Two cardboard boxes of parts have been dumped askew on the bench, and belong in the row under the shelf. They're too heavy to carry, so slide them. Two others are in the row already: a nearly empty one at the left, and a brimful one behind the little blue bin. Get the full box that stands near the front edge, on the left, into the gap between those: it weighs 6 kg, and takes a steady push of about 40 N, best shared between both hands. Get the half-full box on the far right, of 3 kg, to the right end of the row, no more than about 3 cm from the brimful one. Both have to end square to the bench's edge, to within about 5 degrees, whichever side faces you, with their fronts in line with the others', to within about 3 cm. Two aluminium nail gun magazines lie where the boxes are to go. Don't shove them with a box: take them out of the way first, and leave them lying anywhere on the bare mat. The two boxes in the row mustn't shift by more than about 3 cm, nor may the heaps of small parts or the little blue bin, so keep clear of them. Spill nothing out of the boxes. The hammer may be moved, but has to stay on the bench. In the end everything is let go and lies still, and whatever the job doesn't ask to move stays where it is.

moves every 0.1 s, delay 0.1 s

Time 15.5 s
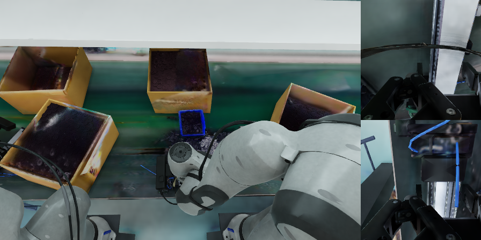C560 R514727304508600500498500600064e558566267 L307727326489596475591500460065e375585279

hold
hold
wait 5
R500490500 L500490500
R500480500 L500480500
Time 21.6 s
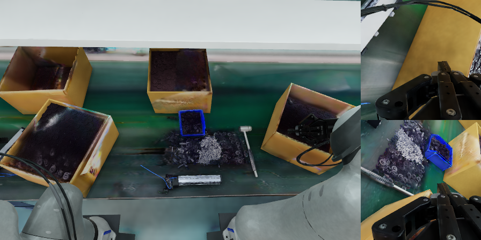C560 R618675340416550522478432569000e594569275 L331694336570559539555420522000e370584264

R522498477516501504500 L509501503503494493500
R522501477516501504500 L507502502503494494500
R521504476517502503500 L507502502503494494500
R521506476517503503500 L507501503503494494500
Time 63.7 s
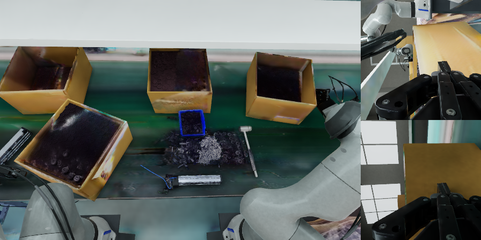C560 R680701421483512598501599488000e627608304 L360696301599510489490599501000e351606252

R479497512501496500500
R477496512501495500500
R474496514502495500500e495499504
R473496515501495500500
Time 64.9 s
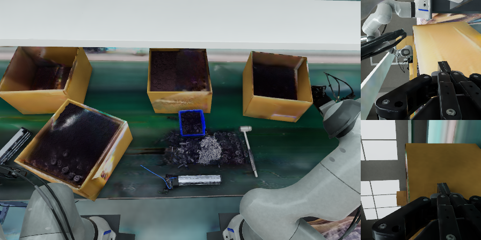C560 R675700425479513597502599487000e625607305 L360696301599510489490599501000e351606252

R471496514502494501500e494499505
R471497514501494500500
R464494516502493501500e492497506
R469498517500495500500
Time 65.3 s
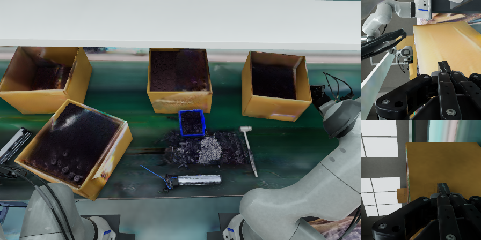C560 R673700425478513597503599487000e625607305 L360696301599510489490599501000e351606252

R466495518502494501500e492498507
R468498519500495500500
R467495517502494501500e492498507
R468497518501495500500
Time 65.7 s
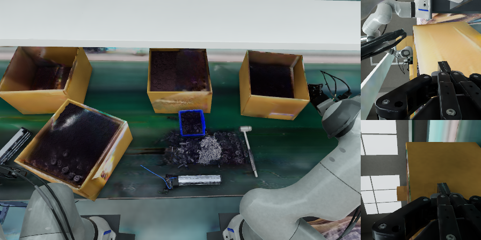C560 R673700426477514596503599487000e625608305 L360696301599510489490599501000e351606252

R456493526502492501500e488498510
R464500525499495500500
R464498521500494501500e489500510
R466500522499495500500
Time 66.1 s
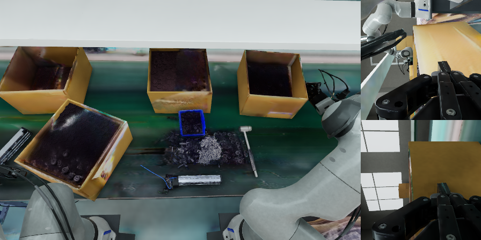C560 R666698431473512596503599489000e625608306 L360696301599510489490599501000e351606252

R472499512500495500500
R468497514501494501500e491498507
R470499516500495500500
R464497519501494501500e489499510
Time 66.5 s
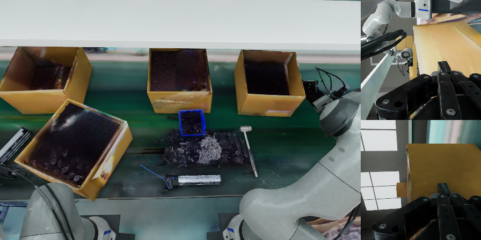C560 R665698431472511595503599489000e624608307 L360696301599510489490599501000e351606252

R466500520500495500500e487500512
R454496526501493500500e485500514
R463502525498496499500
R470499511500494501500e493498505
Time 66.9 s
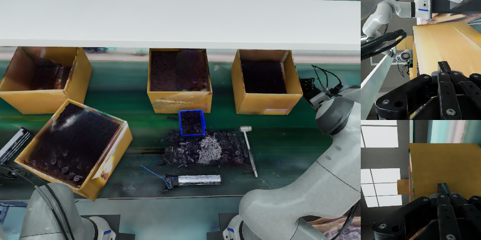C560 R662698434471512595503599488000e622608308 L360696301599510489490599501000e351606252

R468499511500494500500
R457496518501492501500e490498508
R465500516499495500500
R452496522501492500500e487498510
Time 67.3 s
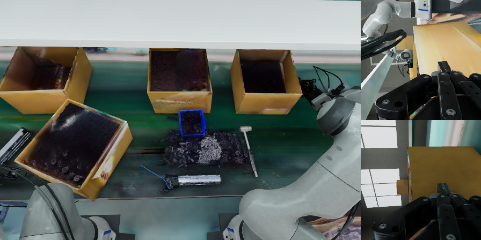C560 R661697433468510594503600490000e623608308 L360696301599510489490599501000e351606252

R462501522498496499500
R469500510500495500500e492498506
R469500510500494500500
R468499509501494501500e492498506
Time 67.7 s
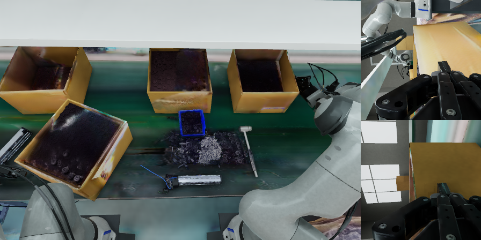C560 R657697437468513594504599488000e621608309 L360696301599510489490599501000e351606252

R466498509501494501500
R455496514502492501500e489497508
R463500515500494500500
R472499511500495501500
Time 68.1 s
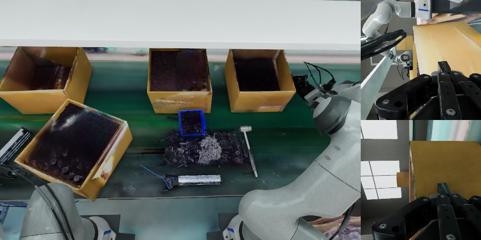C560 R652698439465513593505599488000e621608310 L360696301599510489490599501000e351606252

R500500500500500500500
R500500500500500500500
R503499499
R502499500
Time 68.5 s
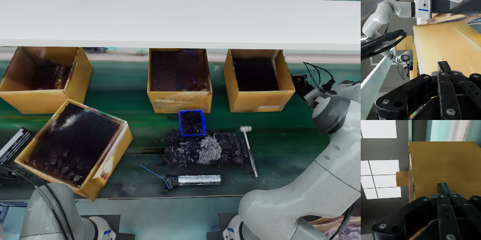C560 R652697438465512593504599488000e621608310 L360696301599510489490599501000e351606252

R503500499
hold
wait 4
R498507498500498500500
R495515498500496500500
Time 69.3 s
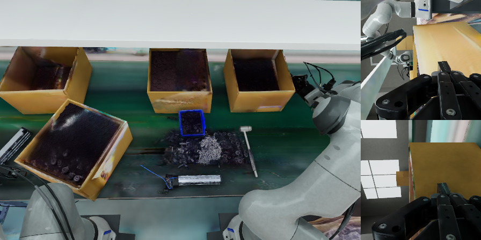C560 R653698438464513592504599488000e621609310 L360696301599510489490599501000e351606252

R491513502501497500500
R487505507
R484499507
R481497505
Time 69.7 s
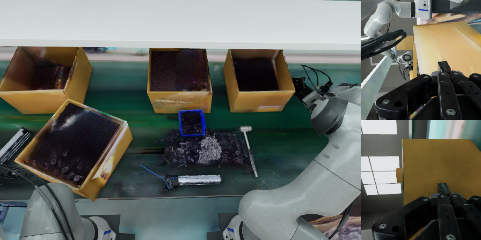C560 R652702438463512592505599489000e622612311 L360696301599510489490599501000e351606252

R479496502
R477495501
R474495501500497501500
R474495501501497501500
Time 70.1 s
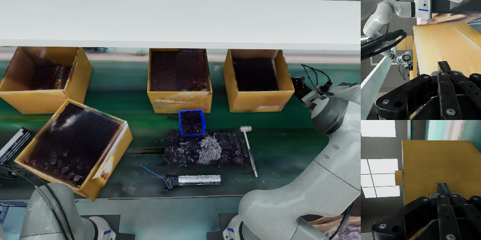C560 R651701438464513592505599488000e621610311 L360696301599510489490599501000e351606252

R474496502501496501500
R474496502501496501500
R473497503501496500500
R472497503501497500500
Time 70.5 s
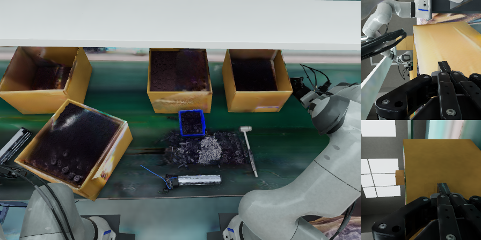C560 R649701437464513592504599488000e620609310 L360696301599510489490599501000e351606252

R468495503501496500500e492491500
R467495503500497500500
R463494504501495501500e491490501
R463494505500496500500e490489501
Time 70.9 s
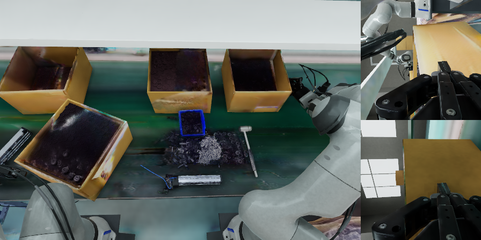C560 R648701437464512592504599488000e620608310 L360696301599510489490599501000e351606252

R462494506500497500500
R469496507501497500500
R469496509502497501500e493496503
R469497507
